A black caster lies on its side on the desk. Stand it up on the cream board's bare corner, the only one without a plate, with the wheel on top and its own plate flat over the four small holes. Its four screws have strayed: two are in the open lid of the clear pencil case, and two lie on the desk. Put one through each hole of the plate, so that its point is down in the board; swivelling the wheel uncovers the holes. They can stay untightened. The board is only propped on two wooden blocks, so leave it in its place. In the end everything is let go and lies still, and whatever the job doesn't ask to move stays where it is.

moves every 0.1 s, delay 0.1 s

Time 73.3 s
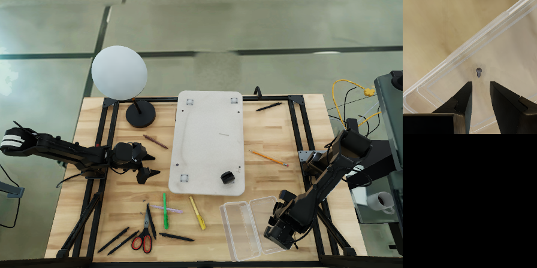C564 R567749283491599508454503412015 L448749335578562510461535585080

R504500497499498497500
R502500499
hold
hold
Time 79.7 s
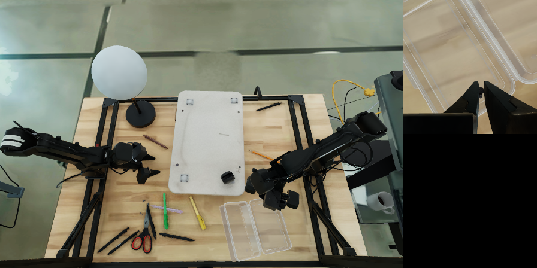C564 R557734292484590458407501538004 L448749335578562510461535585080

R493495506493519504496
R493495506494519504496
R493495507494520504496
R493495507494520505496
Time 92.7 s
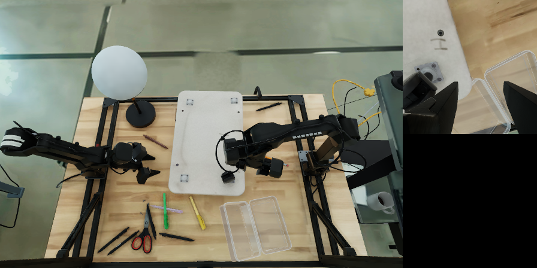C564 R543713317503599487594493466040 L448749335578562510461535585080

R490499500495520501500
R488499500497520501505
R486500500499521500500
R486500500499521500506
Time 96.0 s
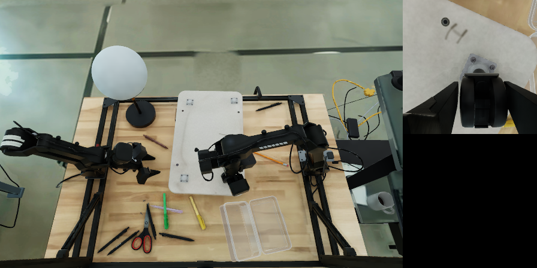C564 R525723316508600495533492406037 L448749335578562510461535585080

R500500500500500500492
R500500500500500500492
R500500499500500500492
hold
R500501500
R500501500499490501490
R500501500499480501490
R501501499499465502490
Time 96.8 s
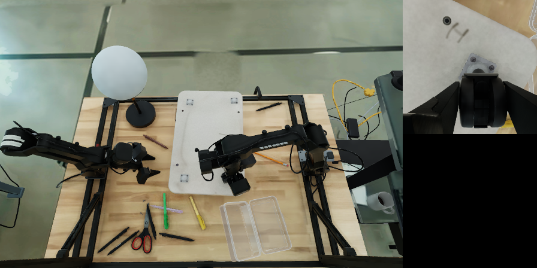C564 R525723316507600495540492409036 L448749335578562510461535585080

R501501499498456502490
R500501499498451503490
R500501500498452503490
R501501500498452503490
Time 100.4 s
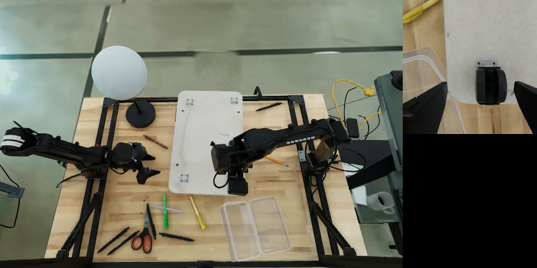C564 R525708312479598495508507599057 L448749335578562510461535585080

R493463472504508519500
R494474472505509518500
R495483474506511517500
R495496476506512515500
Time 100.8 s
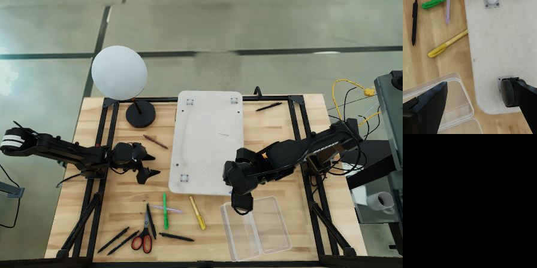C564 R522695301455589505517503598057 L448749335578562510461535585080

R495504477506513515500
R495514479506515514500
R496520479507515513500
R496527481507515511500
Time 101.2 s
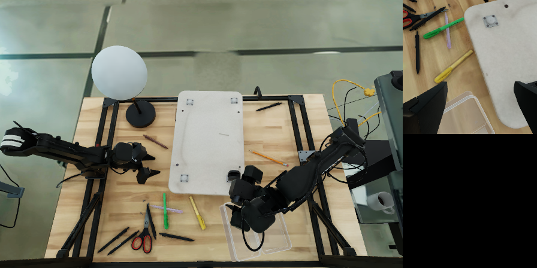C564 R520698291439576522534500594057 L448749335578562510461535585080

R496529482507515510500
R498519489504510506500
R498518490505509506500
R498519489505509506500
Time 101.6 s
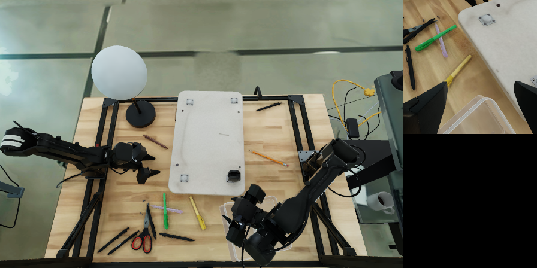C564 R520707285435566539550498587057 L448749335578562510461535585080

R498521488505510506500
R499512494503506503500
R499509496503505503500
R499510495503505503500
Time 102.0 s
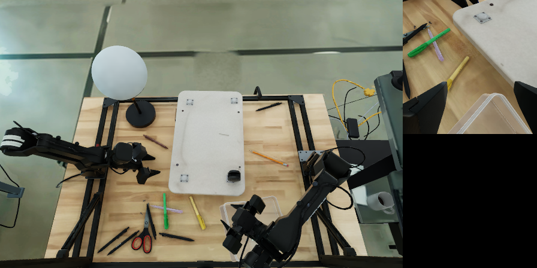C564 R519714282435558550559497581057 L448749335578562510461535585080

R499511494503505503500
R499509495502504501500
R499507496502503501500
R500505497502502501500
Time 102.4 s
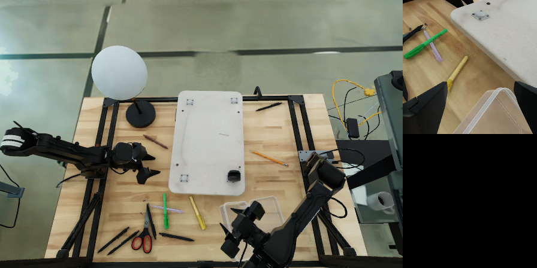C564 R519717280437554555564496577057 L448749335578562510461535585080

R500505498502502501500
R500505498501502501500
R499504498501502502500
R499504498501502501500
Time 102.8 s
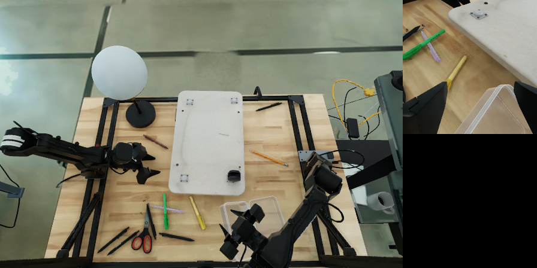C564 R519719279437552558566495575057 L448749335578562510461535585080

R500503498
hold
hold
hold
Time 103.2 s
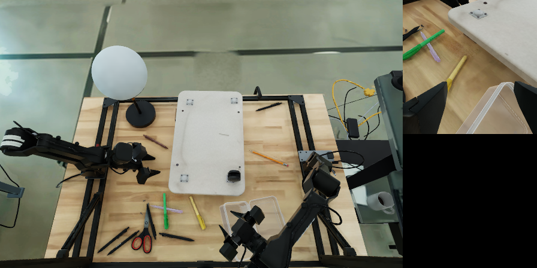C564 R519720278438551559567495574057 L448749335578562510461535585080

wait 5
L500495499500505500500
L499491497501511501500
L499489495501517502492
L500489495501519501492
L500489495501520501489
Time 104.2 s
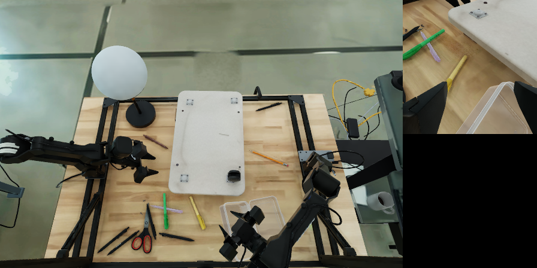C564 R519720278438551559567495574057 L448746334578563498474535590076

L499490494502520501494
L499489495502520501491
L499490496502520501494
L499490495502520501491
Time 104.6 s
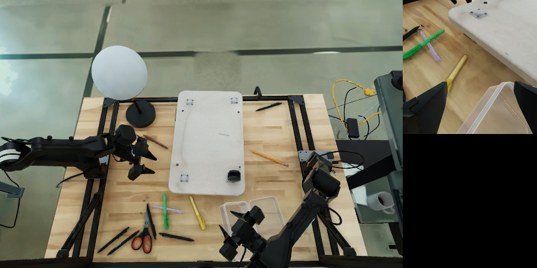C564 R519720278438551559567495574057 L447742332573564478499533594064

L499490495502520501494
L498491495502520500491
L498491496502520500494
L499490496502520500492
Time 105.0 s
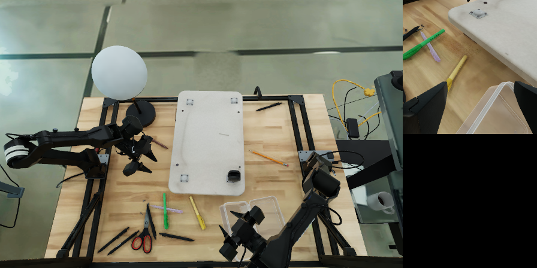C564 R519720278438551559567495574057 L447738331564565460525532591054

L499490495502520501494
L498491495502520501491
L498491496502520500494
L498491496502520499492
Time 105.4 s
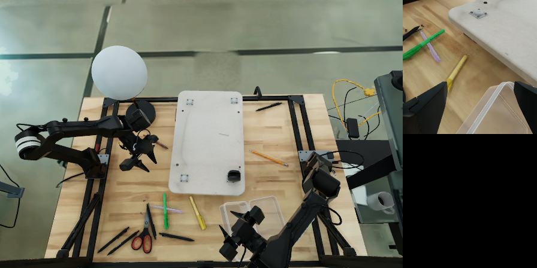C564 R519720278438551559567495574057 L446734329550567445550530581044

L498491496502520500494
L498491496502520500491
L499491496502520499494
L498491496502520499491
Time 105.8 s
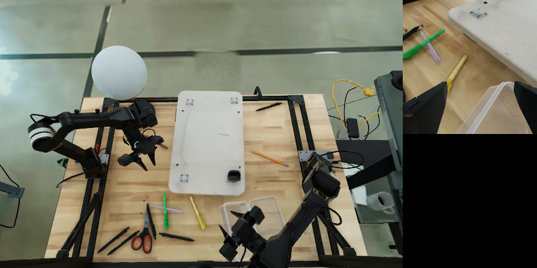C564 R519720278438551559567495574057 L445730327533568434571528565035

L498490496502520499494
L498491497502520499491
L498491497502520499494
L499492497502520499492
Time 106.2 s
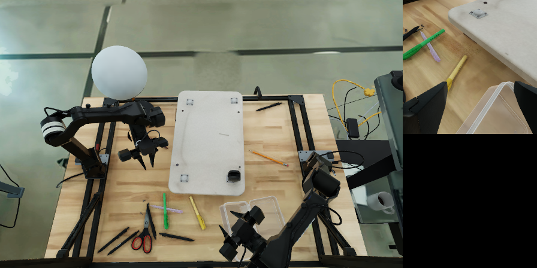C564 R519720278438551559567495574057 L445726326516569429586525544024

L498492496502520499494
L497491496502520499491
L498491497502520498494
L499494498501512499500
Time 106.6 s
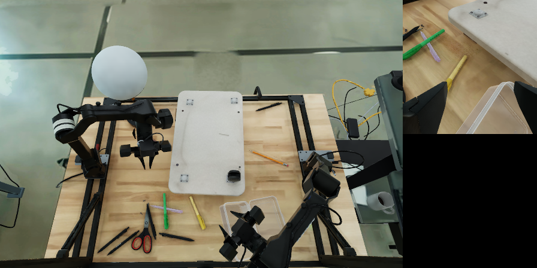C564 R519720278438551559567495574057 L444723325497570429596523518015

L500498500501504499500
hold
hold
hold
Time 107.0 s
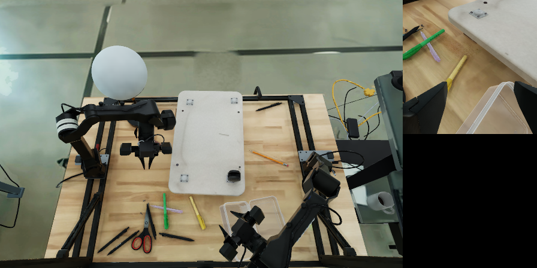C564 R519720278438551559567495574057 L444722324492571430597522512013

L500502499501502499500
L498506494503509495500
L495513488506518491500
L494518483509527485500
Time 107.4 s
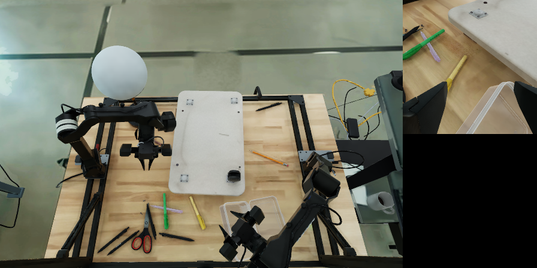C564 R519720278438551559567495574057 L443724323490573433598518504013

L492523480511534481500
L492525477512540478500
L492527475512546475500
L493527473512549473500
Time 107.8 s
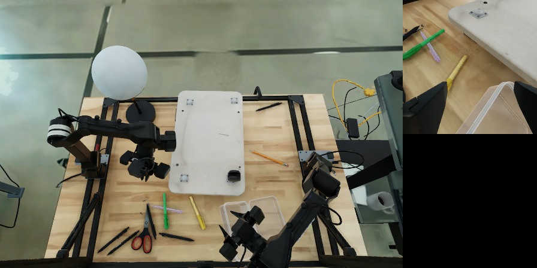C564 R519720278438551559567495574057 L441733314483586452590494457013

L493525473511551472500
L494522472511552471500
L495518471510551471500
L495515470509549473500
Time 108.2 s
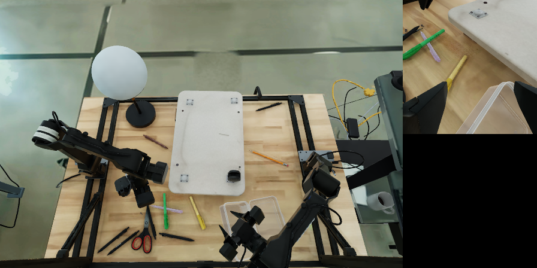C564 R519720278438551559567495574057 L438742303493597477533480408013

L494511472508545475500
L494508473507540476500
L493505476505534479500
L493502480504527483500
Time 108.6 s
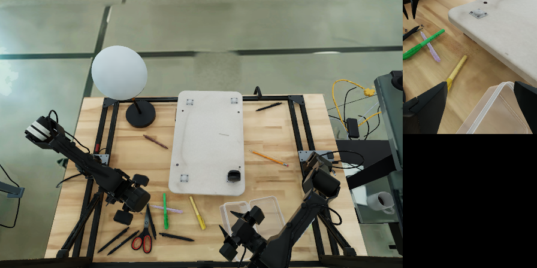C564 R519720278438551559567495574057 L436747292516598485468491406013

L494501485503521487500
L497500491501512492500
L499500497500504497500
hold
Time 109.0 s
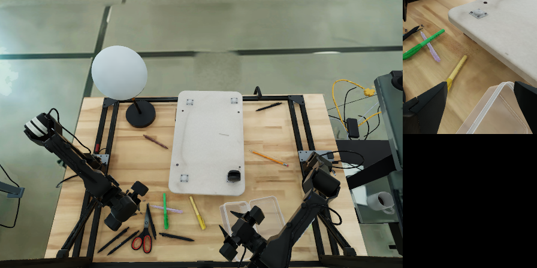C564 R519720278438551559567495574057 L434747286527595483444501417013

hold
hold
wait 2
L502503500
L503505500
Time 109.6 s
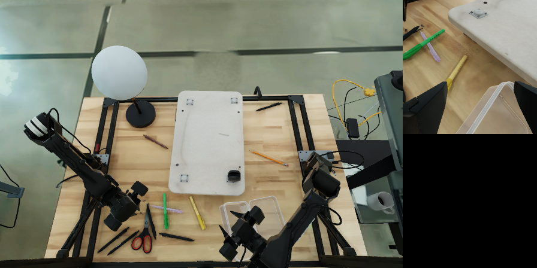C564 R519720278438551559567495574057 L434747286527595483444500417013

L503506500
L503506501
L502506501
L501505500
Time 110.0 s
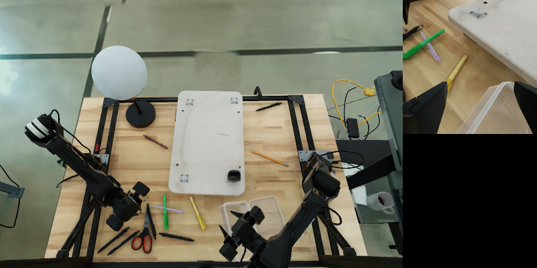C564 R519720278438551559567495574057 L435749287527595483445501417013

L500505500
L500505500
L500504500
L500504500
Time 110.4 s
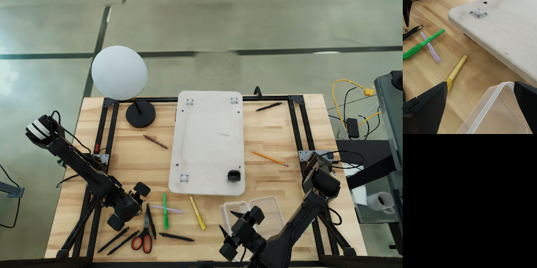C564 R519720278438551559567495574057 L436751287527595483445501417013

L500504500
L499504501
L500503500
L500503500
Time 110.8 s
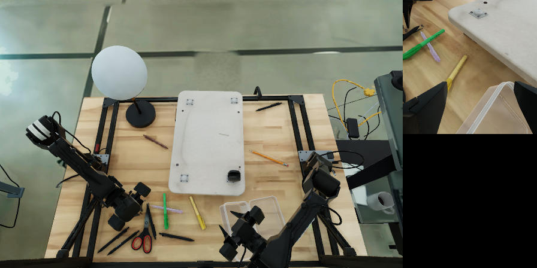C564 R519720278438551559567495574057 L436752287527595483445501417013

L500503500
L500504500
L499505500
L499504501
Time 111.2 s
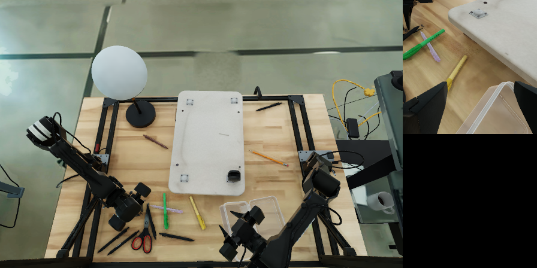C564 R519720278438551559567495574057 L436753287527595483445501417013

L500503500
hold
hold
hold
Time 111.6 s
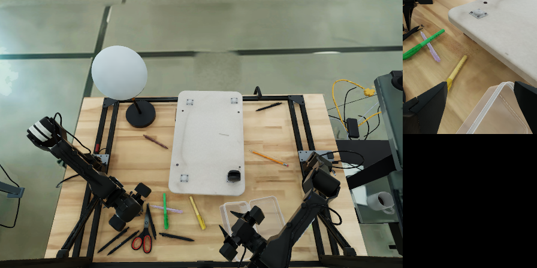C564 R519720278438551559567495574057 L436754287527595482445500417013

hold
hold
L499501501501501500487
L500501500500501500487
L500496501500500500495
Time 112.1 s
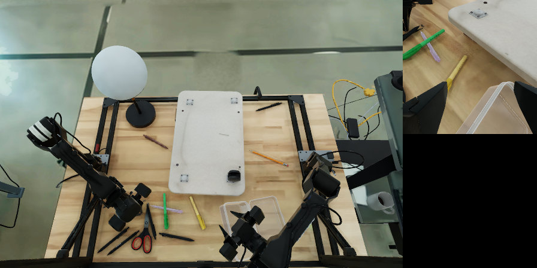C564 R519720278438551559567495574057 L436754286527595482444500417005

L499491501
L500488500502492503500
L501489500503485505496
L501490499503481506496
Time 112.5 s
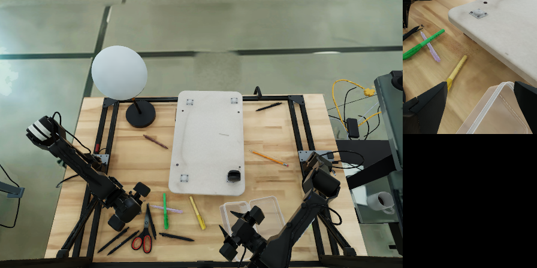C564 R519720278438551559567495574057 L435751287525596486449500414005

L501491500503481506496
L501492500502482506496
L500493500502482506496
L500494500502481507496
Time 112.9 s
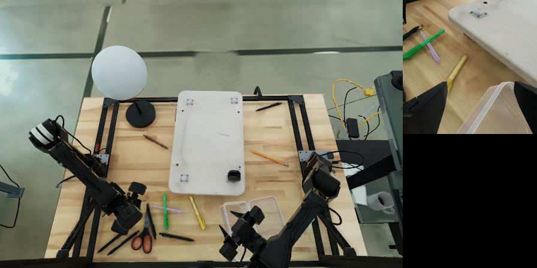C564 R519720278438551559567495574057 L435748287519598496473501404005

L500494500501481507496
L500494499500481507496
L500493499500482507496
L500493499500482507496
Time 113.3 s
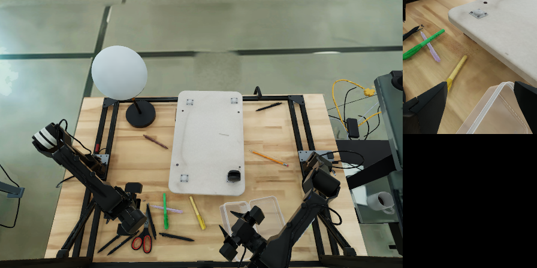C564 R519720278438551559567495574057 L435746287510600502499502400005

L500494500499481507496
L500494499499481507496
L500494499498481507496
L500494499497482507496
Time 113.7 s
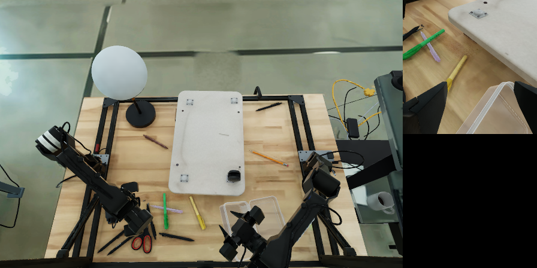C564 R519720278438551559567495574057 L435744287499600503525503403005

L500494499497482507496
L500494498497482507496
L500494499497481506496
L500494499496481506496
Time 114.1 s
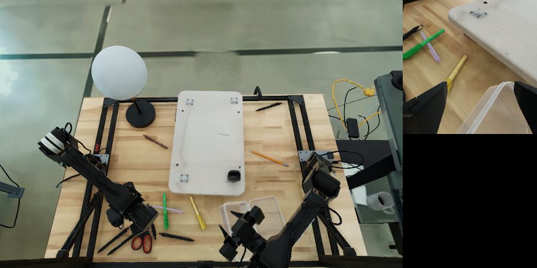C564 R519720278438551559567495574057 L435742287489599497549503413005

L500494499495481506496
L501494498495481505496
L501494499495482505496
L501493498494482505496
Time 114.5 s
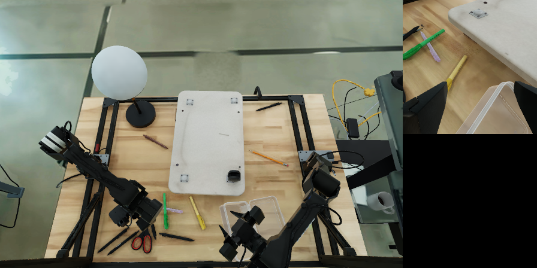C564 R519720278438551559567495574057 L434740287483598488570503429005

L500494499494482505496
L500494498494481504496
L501494499494481503496
L501494499493481503496
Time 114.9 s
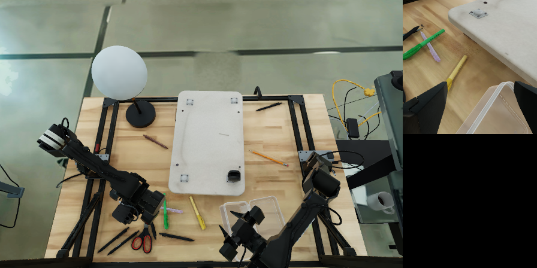C564 R519720278438551559567495574057 L434738287482595476586504449005

L500494499493481503496
L500494499493482503496
L501494499493482502496
L501494499492481501496
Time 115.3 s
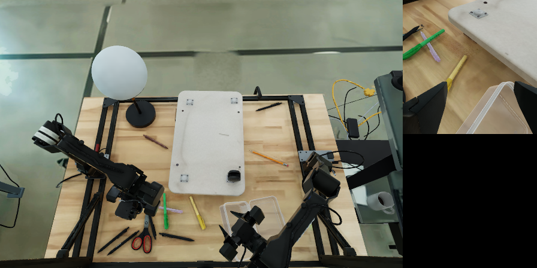C564 R519720278438551559567495574057 L434736287486592463596504472005

L501494499492481501496
L501494499492481501496
L502493499492482500496
L502493499493482499496
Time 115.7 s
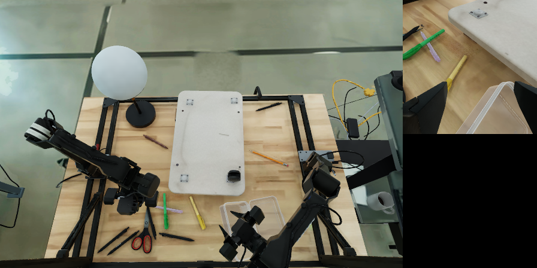C564 R519720278438551559567495574057 L434734286496587452600503498005

L502494499493481499496
L501494499492481499496
L501494500492481498496
L501495500496489498496
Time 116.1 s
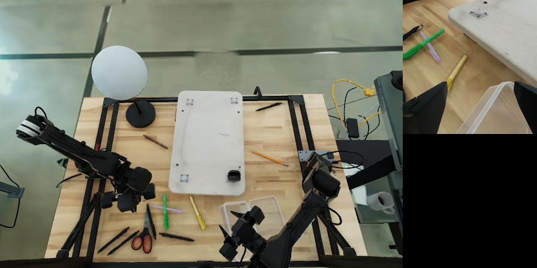C564 R519720278438551559567495574057 L435732286511582444597503524005

L501498500499496499496
hold
hold
hold
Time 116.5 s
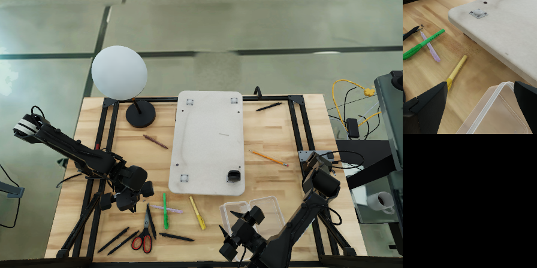C564 R519720278438551559567495574057 L435732286516581444595503530005

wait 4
L507498500499498500496
L527493500497493498496
L552489501495486496496
L576485506492479494496
L593484515490474492496
